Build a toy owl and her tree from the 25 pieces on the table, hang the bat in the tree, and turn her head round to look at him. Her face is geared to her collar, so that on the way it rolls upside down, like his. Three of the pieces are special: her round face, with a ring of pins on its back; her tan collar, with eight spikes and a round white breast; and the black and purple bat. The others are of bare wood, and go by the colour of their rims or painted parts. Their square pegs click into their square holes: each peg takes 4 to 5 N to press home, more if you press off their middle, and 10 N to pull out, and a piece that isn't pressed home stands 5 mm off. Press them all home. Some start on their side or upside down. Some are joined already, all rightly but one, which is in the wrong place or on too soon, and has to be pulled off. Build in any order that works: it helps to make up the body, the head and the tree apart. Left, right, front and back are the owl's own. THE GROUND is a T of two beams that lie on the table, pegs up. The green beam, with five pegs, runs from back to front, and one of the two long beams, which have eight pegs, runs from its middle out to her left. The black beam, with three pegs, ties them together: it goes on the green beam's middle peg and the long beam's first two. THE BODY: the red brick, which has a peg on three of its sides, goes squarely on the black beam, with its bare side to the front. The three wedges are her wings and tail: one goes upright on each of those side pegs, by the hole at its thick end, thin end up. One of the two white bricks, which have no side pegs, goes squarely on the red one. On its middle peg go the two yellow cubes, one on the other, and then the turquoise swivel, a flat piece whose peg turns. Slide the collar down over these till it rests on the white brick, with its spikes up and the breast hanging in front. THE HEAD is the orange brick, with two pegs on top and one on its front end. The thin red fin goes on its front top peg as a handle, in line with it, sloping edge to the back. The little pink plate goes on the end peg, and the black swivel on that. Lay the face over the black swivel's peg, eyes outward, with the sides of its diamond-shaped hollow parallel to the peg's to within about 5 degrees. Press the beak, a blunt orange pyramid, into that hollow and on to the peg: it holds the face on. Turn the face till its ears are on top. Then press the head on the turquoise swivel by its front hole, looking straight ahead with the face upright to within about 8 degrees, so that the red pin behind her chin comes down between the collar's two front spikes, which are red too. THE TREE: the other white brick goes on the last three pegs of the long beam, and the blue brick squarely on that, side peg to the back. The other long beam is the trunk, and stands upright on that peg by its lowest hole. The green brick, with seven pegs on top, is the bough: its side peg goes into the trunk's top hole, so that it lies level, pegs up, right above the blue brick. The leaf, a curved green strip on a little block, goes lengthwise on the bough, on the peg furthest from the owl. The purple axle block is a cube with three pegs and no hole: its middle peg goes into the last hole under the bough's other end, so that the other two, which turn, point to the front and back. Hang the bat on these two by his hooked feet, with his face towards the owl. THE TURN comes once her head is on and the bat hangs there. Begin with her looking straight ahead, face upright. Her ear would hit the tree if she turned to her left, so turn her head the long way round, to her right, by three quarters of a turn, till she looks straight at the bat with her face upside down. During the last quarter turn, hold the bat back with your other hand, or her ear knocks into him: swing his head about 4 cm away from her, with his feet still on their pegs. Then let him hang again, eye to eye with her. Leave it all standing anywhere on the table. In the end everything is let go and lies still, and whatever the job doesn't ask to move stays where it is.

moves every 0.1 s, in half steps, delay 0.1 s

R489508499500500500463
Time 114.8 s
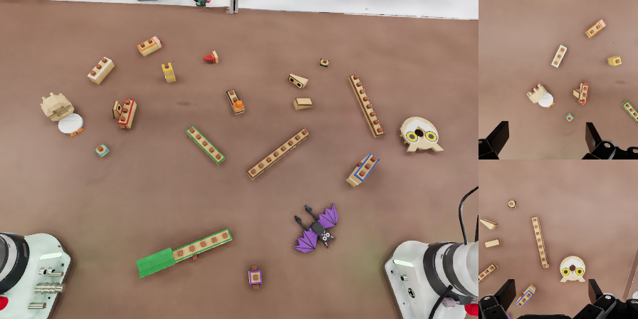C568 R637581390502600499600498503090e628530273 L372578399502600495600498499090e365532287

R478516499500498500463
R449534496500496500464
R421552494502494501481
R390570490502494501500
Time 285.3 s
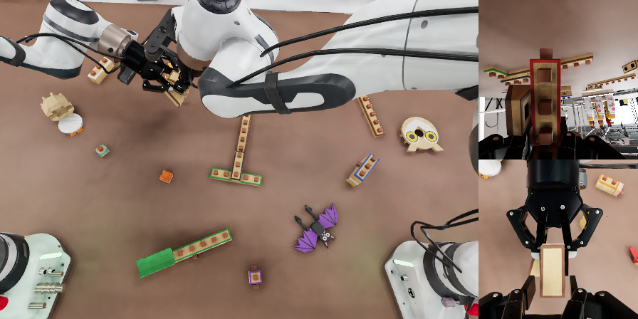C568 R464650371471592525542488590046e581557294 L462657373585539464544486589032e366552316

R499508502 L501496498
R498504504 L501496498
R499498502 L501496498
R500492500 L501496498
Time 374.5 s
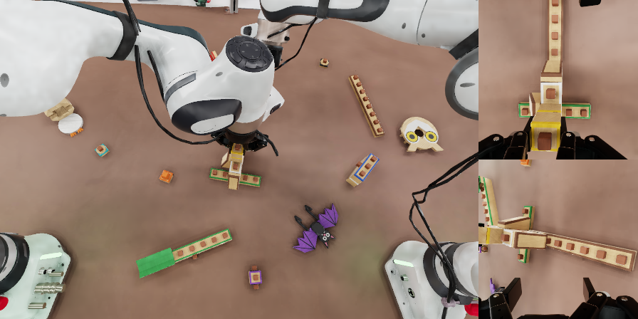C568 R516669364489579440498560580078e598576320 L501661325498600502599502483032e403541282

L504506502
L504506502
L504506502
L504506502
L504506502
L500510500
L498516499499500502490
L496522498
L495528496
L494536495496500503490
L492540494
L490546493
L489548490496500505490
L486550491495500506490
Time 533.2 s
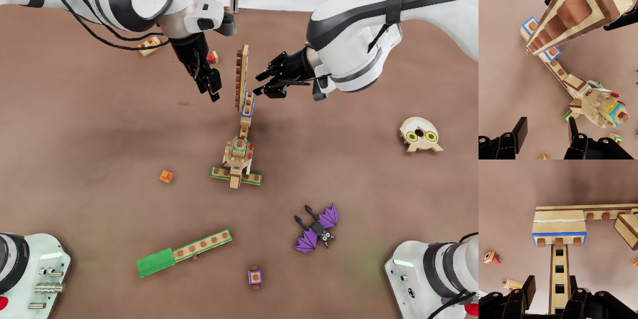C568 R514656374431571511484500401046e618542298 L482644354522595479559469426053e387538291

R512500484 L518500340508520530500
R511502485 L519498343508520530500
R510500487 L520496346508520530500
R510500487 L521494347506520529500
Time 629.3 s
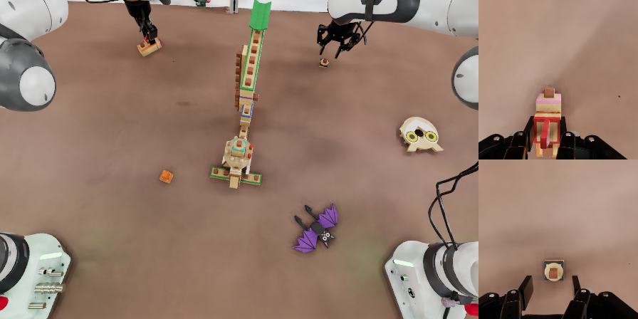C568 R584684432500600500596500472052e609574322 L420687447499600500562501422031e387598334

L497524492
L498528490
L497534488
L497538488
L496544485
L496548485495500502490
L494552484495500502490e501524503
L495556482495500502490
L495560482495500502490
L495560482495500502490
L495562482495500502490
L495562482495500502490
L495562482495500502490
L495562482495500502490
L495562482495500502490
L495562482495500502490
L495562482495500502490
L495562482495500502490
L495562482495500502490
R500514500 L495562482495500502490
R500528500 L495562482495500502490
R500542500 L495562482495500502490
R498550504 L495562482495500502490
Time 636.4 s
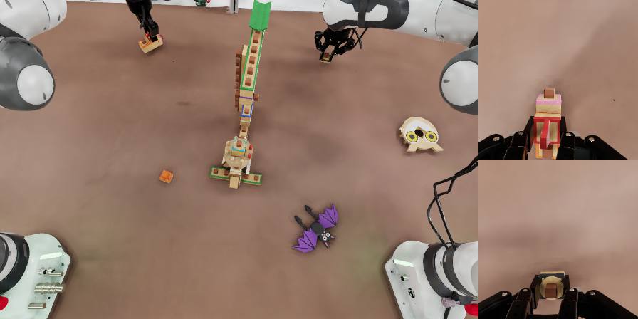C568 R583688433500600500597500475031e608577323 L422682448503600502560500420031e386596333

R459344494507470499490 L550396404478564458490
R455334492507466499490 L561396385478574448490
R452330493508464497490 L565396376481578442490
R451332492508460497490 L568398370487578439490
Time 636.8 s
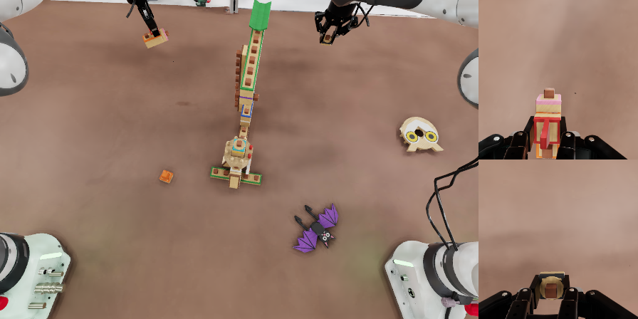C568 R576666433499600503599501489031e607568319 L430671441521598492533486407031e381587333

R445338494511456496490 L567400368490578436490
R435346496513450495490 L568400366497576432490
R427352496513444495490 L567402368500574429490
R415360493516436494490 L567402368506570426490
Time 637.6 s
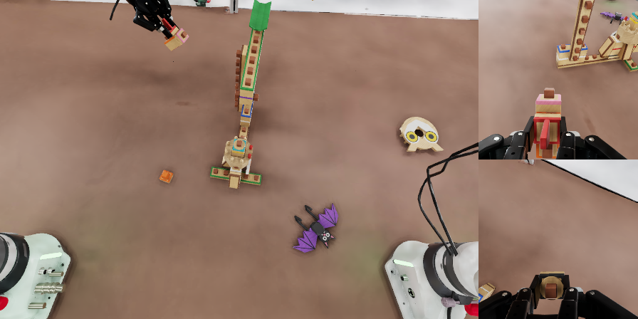C568 R551623430497599514589496546031e602559310 L453647414565568467456498410031e365572329

R385386477523416489490 L539428403512534451490
R380392472524414487490 L525442423507522466490
R378398467526412488490 L513454440504514478490
R376408459527410486490 L503464451501508487490
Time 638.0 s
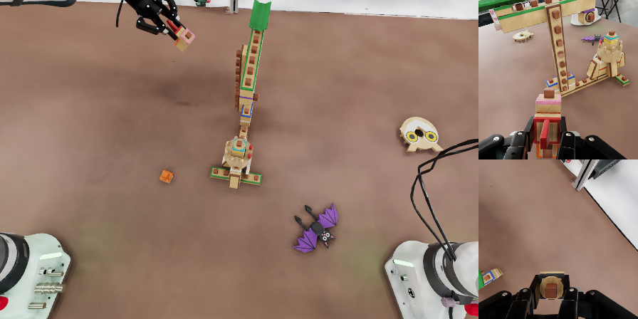C568 R532608425493597522560487579031e597558307 L459639405574554460445515418031e360570328

R374414454529408485490 L499470460502506492490
R371426446532406484490 L497474465501504494490
R366434441534404483490 L496476467500504496490
R368450433537404482490 L497480470498504495490
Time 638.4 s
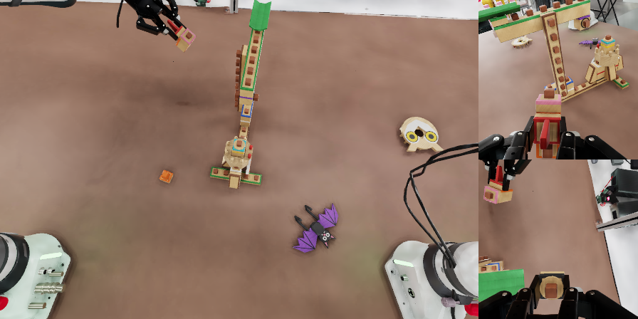C568 R511597417487595529516473595031e593556303 L460638404574553459444517419031e359568327

R369466425537402482490 L497480470498502495490
R378496421537408482490 L497482470498502495490
R389520417537412482490 L494484471
R408556419535422481490 L493490477
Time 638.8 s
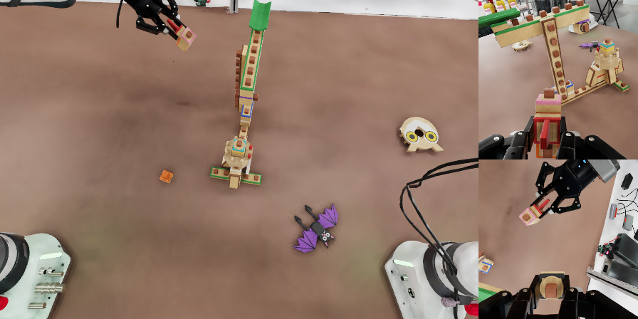C568 R489593406478591536467459585031e589554299 L460636402575551459444518419031e358567326

R422582421534430483490 L494496484
R437604426529440485490e525470481 L497500492
R448616431527446489490e520480490
R459610447522456491490 L502504501
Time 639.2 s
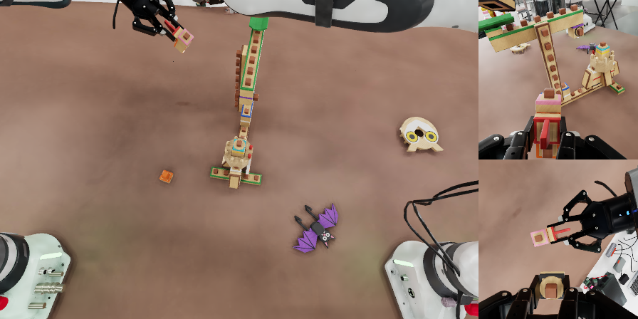C568 R475607396472587540438452561031e589552296 L459635400575552459443518419031e358564324

R462600462519464493490 L505504504
R471574482514476498490 L505502504
R470554497511482501490 L506500505
R474530503507488503490 L506500505
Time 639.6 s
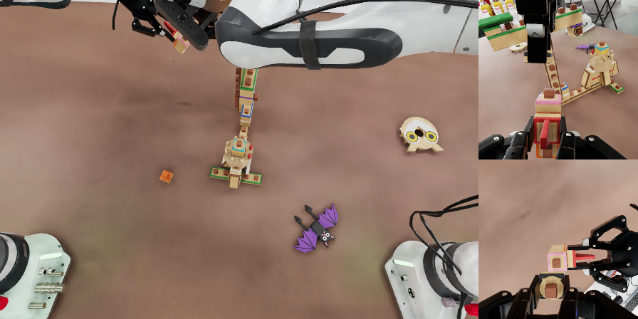C568 R470624392469586541426451547031e589553297 L459635399575552458443517419031e358564324

R477514507507492503490 L506500505
R480500506507494503490 L504500506
R481492507506496505490 L503500508
R482486505506496505490 L501498507
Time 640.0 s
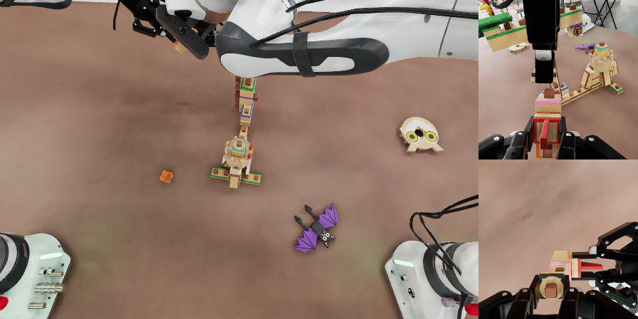C568 R469629392469586540425452545031e588555298 L459635399575552458443517420031e358564324

R482484505506496505490 L501498507
R482484505505496504490 L502500505
R482486505505496504490
R485488504505498504490
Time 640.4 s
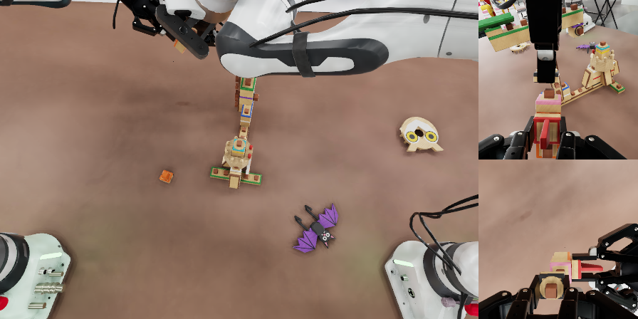C568 R469628392468585541425451544031e588555298 L459635400575552459443518420031e358564324

R487494500
R492498498
R497500496
hold
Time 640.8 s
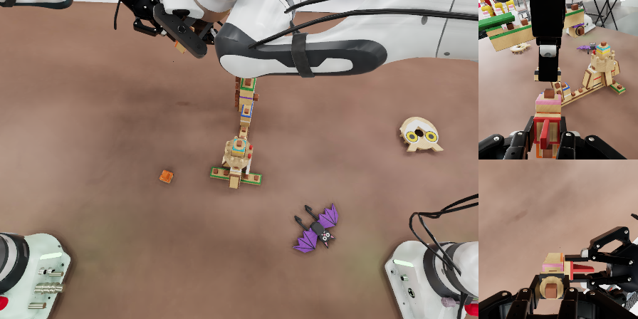C568 R467627393466584542425449542031e587556299 L459635400575551458443518419031e358565325

hold
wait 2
R501504503
R501508503502500501490
R498512504
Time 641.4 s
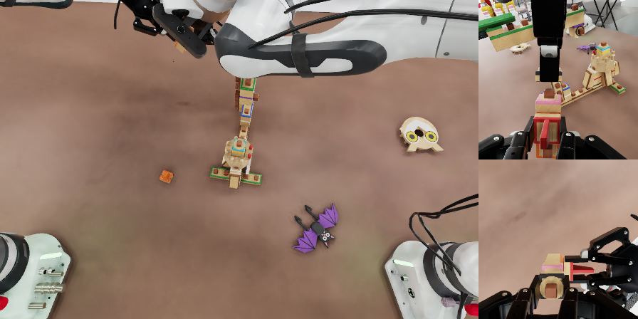C568 R467627393466584542425449542031e587556299 L459635400575551458443518419031e358565325

R497516505
R498516504
R498512504
R498506504
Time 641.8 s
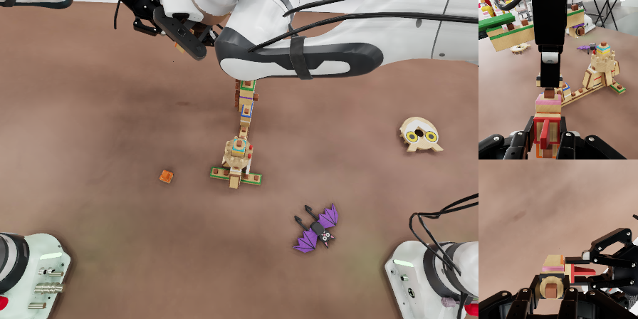C568 R466629393466584543425448542031e587557299 L459635400575551458443518419031e358565325

hold
hold
hold
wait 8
R500500500
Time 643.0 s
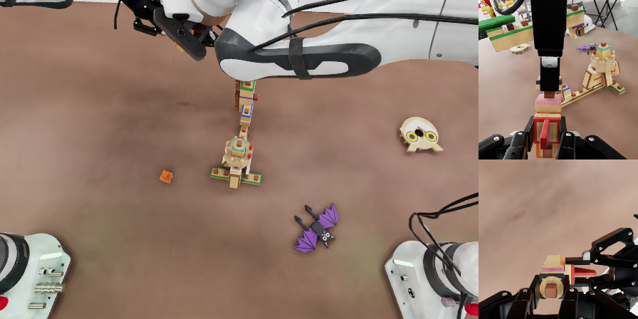C568 R466630393466584543425448542031e587557300 L460635400575551458443518420031e358565325

R501500498
hold
hold
hold
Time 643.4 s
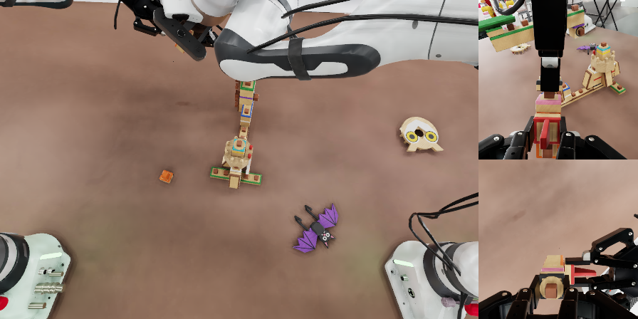C568 R466630394466584543425448542031e586557300 L459635400575551458443518419031e358565325

hold
R502502501
R502504501
R501504503
R499506502
R498508504
R496510503
R496510505
R496512505
R497510505
R497510505
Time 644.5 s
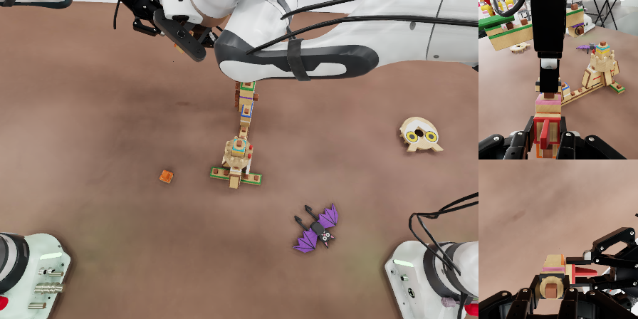C568 R466631394466584543425448542031e586558300 L459635400575551458443517420031e358565325

R499508506
R500504504
R500504504
R500504504
R500504504
R501504503
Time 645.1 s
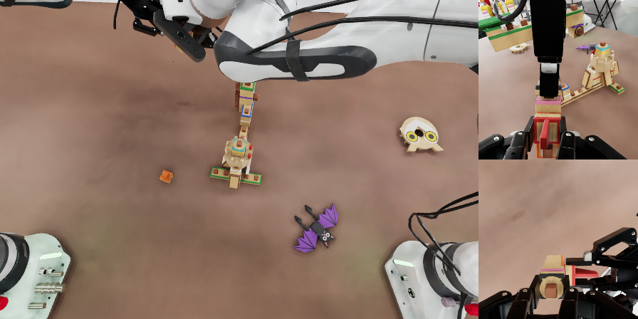C568 R466631394466584543425448542031e586558300 L459635400575551458443517420031e358565324

R501504503
R502504501
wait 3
R502508501 L504496495
R501514503 L507492490
R500520504 L510488487499502497490
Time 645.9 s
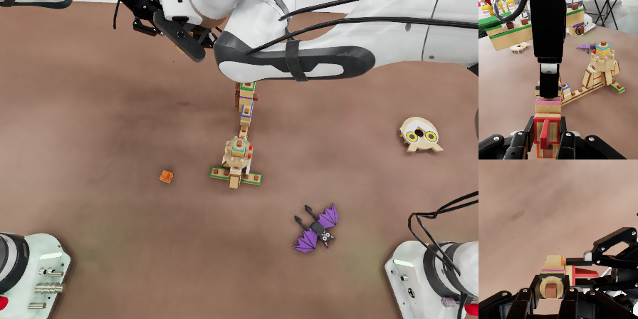C568 R465632394466584543425448542031e586559300 L459635400575551459444517419031e358565324

R500524504 L511484485
R499524506498500499490 L514480484497504496490
R499526506 L517476484495504496490
R499528506 L517472482496504494490
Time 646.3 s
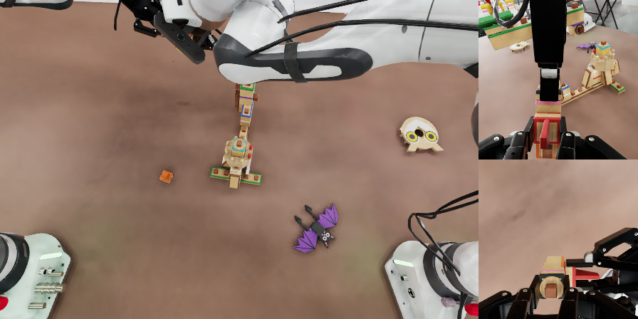C568 R465633394466584543425448542031e585559301 L459636400575552459443517419031e358564324

R501532507 L519470478494506493490
R501536507 L522468477494506493490
R500538509 L523464475494506493490
R500540509 L525464474494506493490
R500542509496500498490 L525462474494506493490
R500542509 L525462474494506493490
R500540509 L526462473494506493490
R503540508 L528460473493506492490
R503540508 L528460473493506492490
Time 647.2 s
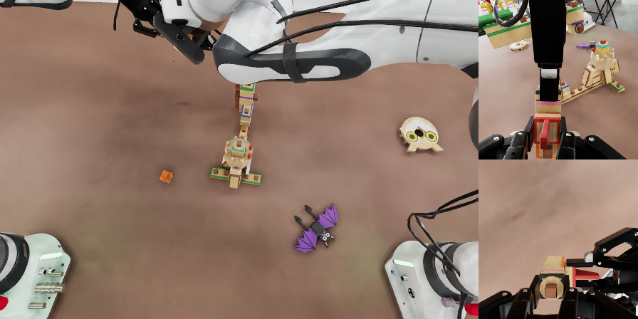C568 R465634394466584543425448542031e585560301 L459636400575552459443517419031e358564324

R503540508 L529460472494506490490
R503538508 L529460472494506490490
R503538508 L529460472494506490490
R503538508 L529460472494506490490
R502528505 L520472481496504494490
R503518504498500499490 L513482486497504496490
R503516504 L512484488
R501508503 L508490493499502497490
R502504501 L503496495500502500490
R500500500 L501500498
R501498498 L498506499502500501490
R501496498 L495510502
R501494498 L494512504
R502492496 L491516505503500504490
R502490496500500500490 L488520507
R502490496 L489520508
R502490496 L489520508
R502488496 L489518508
R502488496 L489518508
R502488496 L489518508
R502488496 L489518508
R502488496 L489518508
R502488496 L489518508
R502492496 L493514506
R501496498 L495508502501500503490
R500498500 L498504499
R500500500 L499502497500500500490
L499502497500500500515
L499502497500500500515
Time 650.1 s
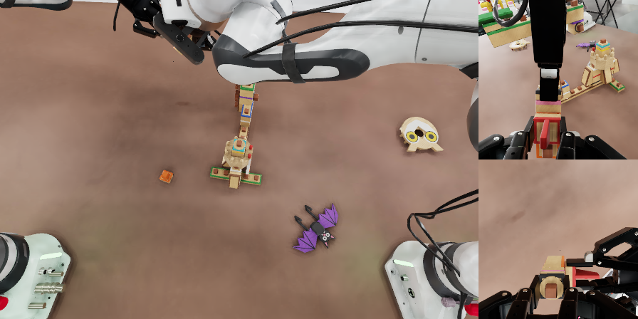C568 R465634394466584542425448542031e585560301 L459637400575552459444517419031e358564324

L499502497500500500515
L501500498500500500508
R501506498 L505494498
R502508496 L507492499
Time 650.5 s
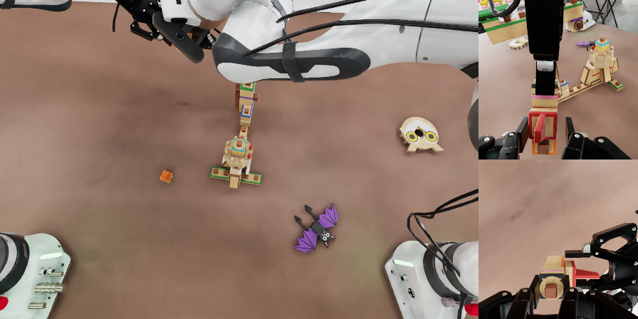C568 R465633395465583543426448542031e585560301 L458638400574553459444516419046e358564324

R502508496 L507492499
R501508498 L505494498
R499508497 L505496498
R499506497 L503496499
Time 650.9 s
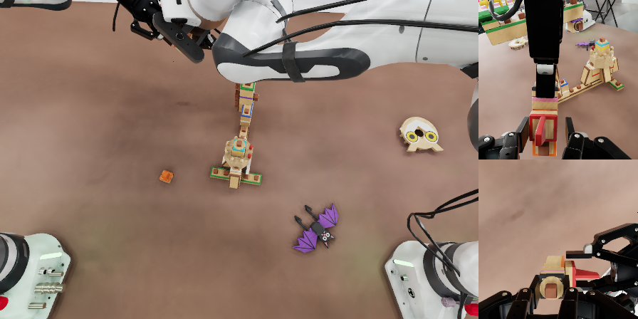C568 R465633395466584543425448542031e585560301 L458637400574553459443517419046e358564324

R499506497
R499504497 L496494503
L493492506
L481482513
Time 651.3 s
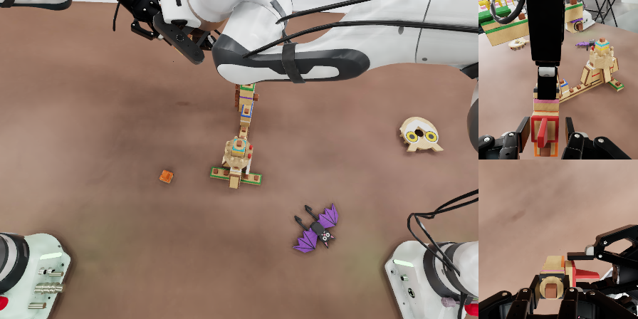C568 R465634394466584543425449542031e585560301 L458637400574553459443517419046e358564324

L466474520
L451464528
L440456534
L440456534
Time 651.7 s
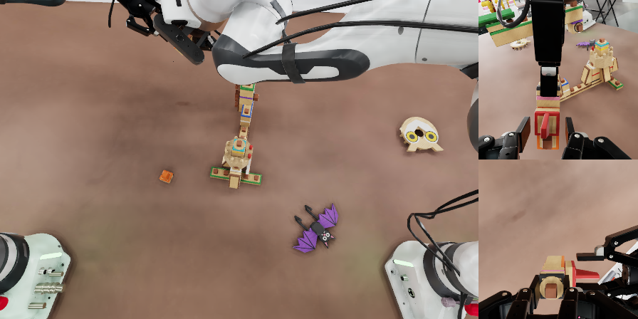C568 R465634394466584543425449542031e585560301 L455634402575553460444517419046e357563324

L443462533
R505486504496504503490 L458472524
R510472507496510503490 L469482519
R526434519490522506490 L481492511
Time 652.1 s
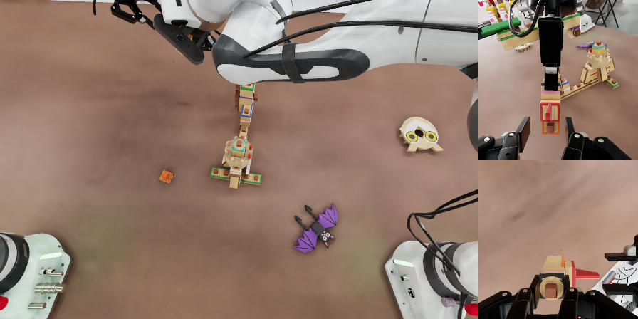C568 R465634394466584542426449542031e585560301 L448628405575552460444519419046e355564323

R541398526486532507490 L488500507
R563360536481544509490 L490502506
R575336542478554509490 L490504506
R591340547473568514490 L490504506
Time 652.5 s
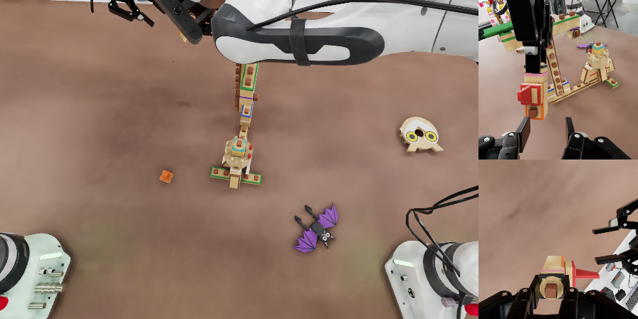C568 R470621399469585542436449557031e587557300 L447627406575552460444519419046e355564323

R600356551470578517490 L494504508
R615392556464592521490 L498504508
R626424561463602522490 L503504508
R632456562462610524490 L506504505
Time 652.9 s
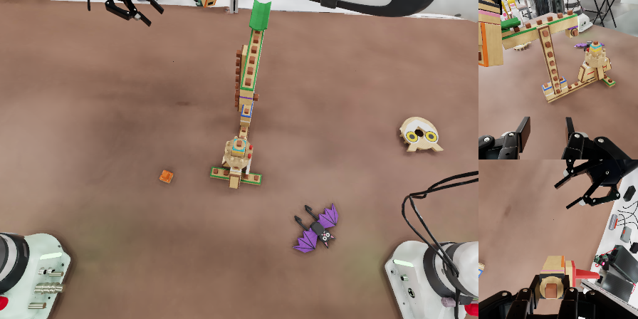C568 R486600406479590539470456585031e589554298 L445627406574553459443517419046e355564324

R633478560464614525490 L505502503
R631500555464616525490 L504500500
R628516552467618524490
R627532544469620523490 L499496497
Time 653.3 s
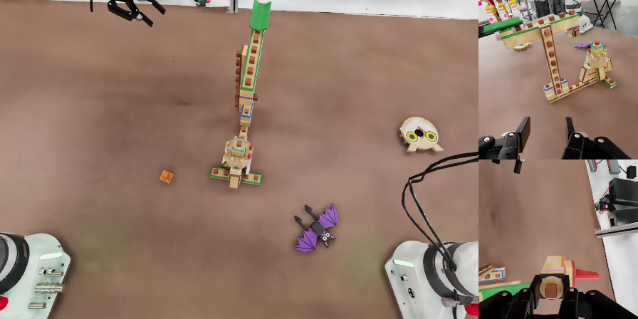C568 R508595414490594532529472592031e592555301 L446628407575552459444517419046e355566325

R626542537470620521490 L499496497
R626558528471620519490 L499496497
R627568522472620518490 L499498497
R626588515475620515490 L499498497
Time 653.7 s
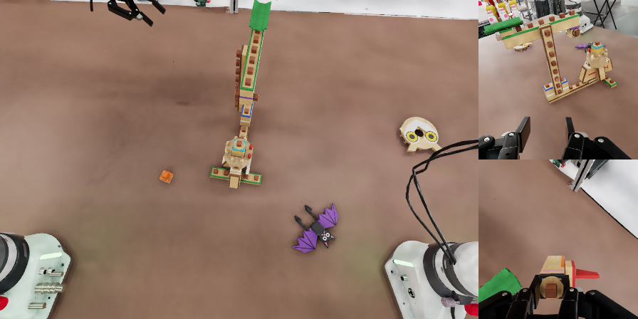C568 R528602419497598521580489559031e595557305 L446628407575552459444517419046e355566325

R625606506474620512490 L499498497
R617630495475612510490 L499498497
R605644492480604510490 L499498497
R587658488483588508490 L499498497
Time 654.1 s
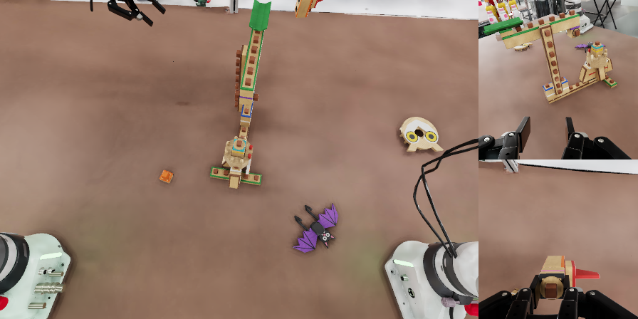C568 R547618422501600510600499503031e599557308 L446628407575552459444517419046e355566325

R577666483487576505490 L497498496
R563668479488564503490 L497498496
R551668480489556504490 L497500496
R538654485491544505490
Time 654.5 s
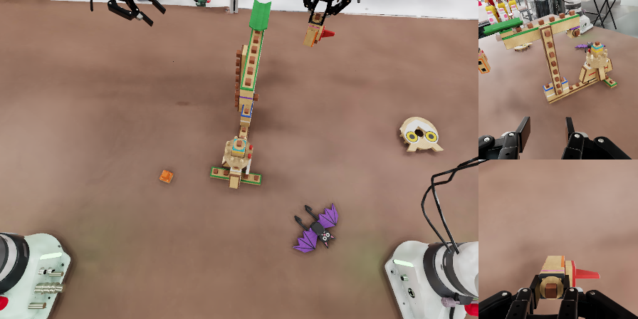C568 R559644421501600502593500464031e602558310 L446628407575552459444517419046e355566325

R531642490494536504490
R518610495496524503490 L497502496
R510584498498514504490 L497502496
R501552498499508502490 L497502496
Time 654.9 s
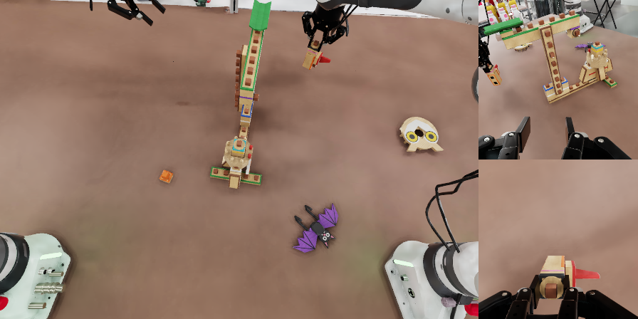C568 R564665420501600499586499449031e602561313 L446628407575552459444517419046e355566325

R498532499
R497516501
R497508501
R497506501
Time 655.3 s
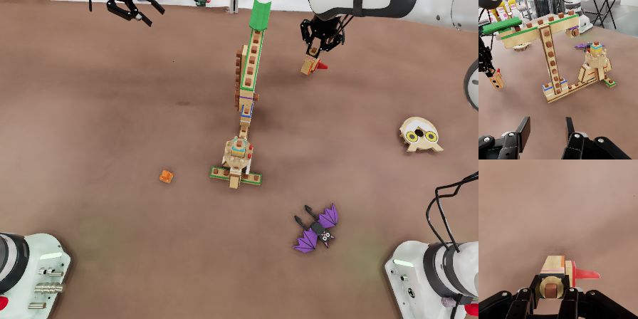C568 R564670420501600498585499447031e602563314 L446628407574552459443516419046e355565325

R497504501
R497504501
R497504501
R497504501
R499504502
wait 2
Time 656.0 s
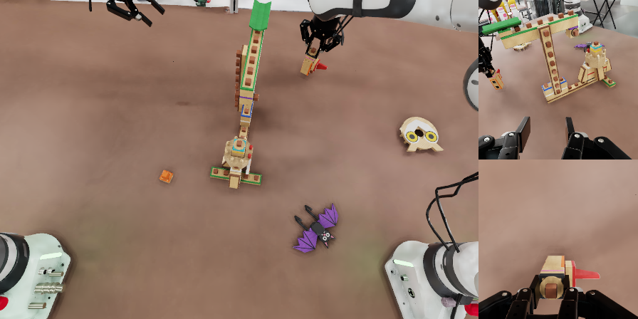C568 R564671420500600499584499446031e602563314 L446628406574553459443516419046e355565325

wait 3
R500506500
R500514500
R500514500500498500490
R500518500
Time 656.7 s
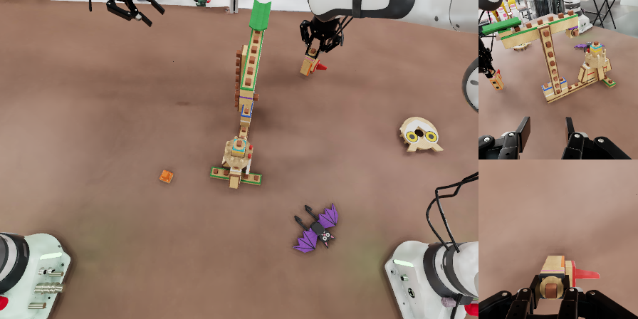C568 R564672420500600499584499446031e602564314 L446628406574553459443516419046e355565325

R500520500
R500516500
R501514498
R499512497
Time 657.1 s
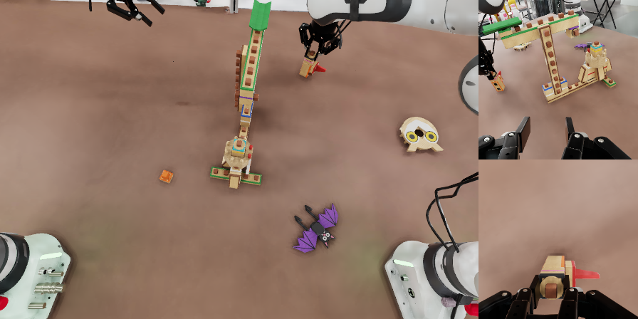C568 R564674420500600499584499446031e602565315 L446628407574553459444517419046e355565325

R499510497
R499510497
R499508497
R499506497
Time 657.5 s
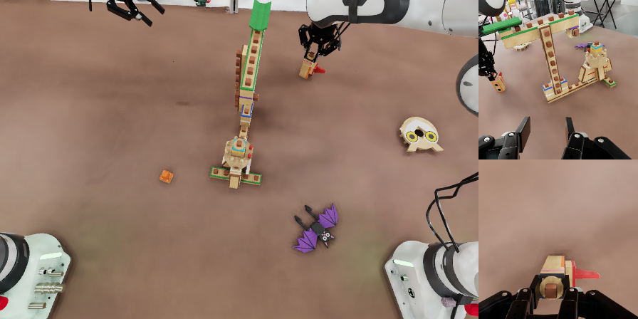C568 R564676420500600499584499446031e601566315 L446628407574553459444517419046e355565325

R499504497
hold
hold
hold
R499502497499498502515
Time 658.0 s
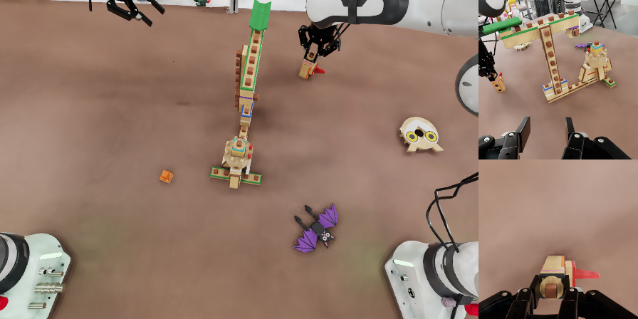C568 R564676420500600499584499446031e601566315 L446628407574553459444517419046e355565325

R499502497499498502515
R499502497499498502515
R499502497499498502509
hold
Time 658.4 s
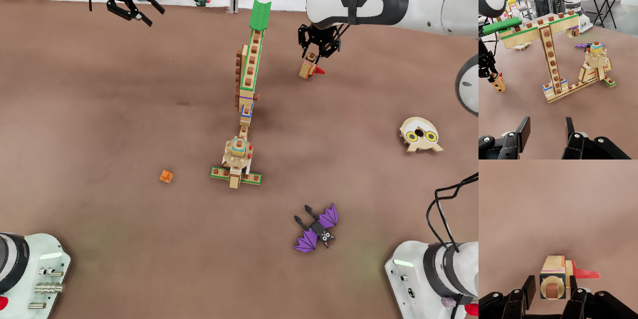C568 R564677420500600499584499446046e601566315 L446628407574553459444517419046e355565325

hold
R499496502
R501496503
R501496503
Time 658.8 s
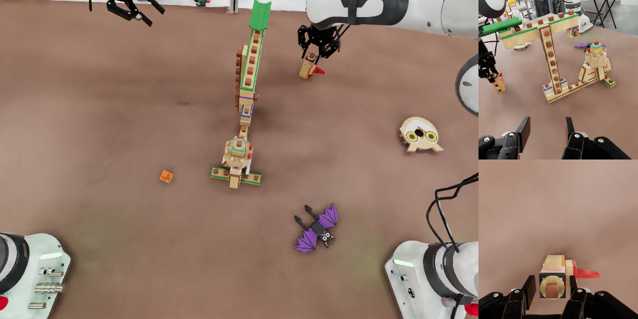C568 R564677419499600498585500447046e601566315 L446628407574553459443517419046e355565325

R499496502
R499496502
R497490501
R499486502
R500472500
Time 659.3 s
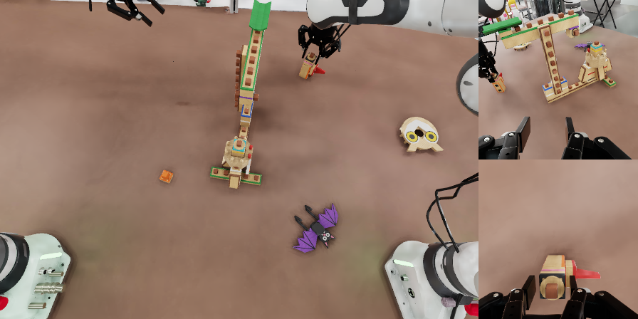C568 R564677420499600498585500447046e602566315 L446628407574553459443517419046e355565325

R500462500
R504448495
R510438489499498497500
R531440472497492496500
